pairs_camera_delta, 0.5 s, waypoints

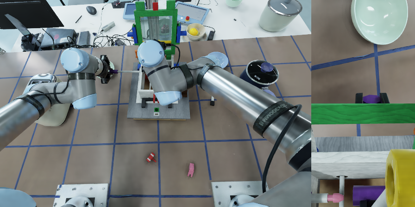R 9 -156 721, 8 -4 100, 100 1 -8, 18. L -236 -167 754, 6 -10 99, 0 -99 -10, 20. Camera 795, -6 -41 -91

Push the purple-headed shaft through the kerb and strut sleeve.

R: position x=+0 y=+0 z=+0 grip=-18 | L: position x=+6 y=+1 z=+0 rotation rx=-0.4 ry=+0.6 rz=+0.0 grip=-19
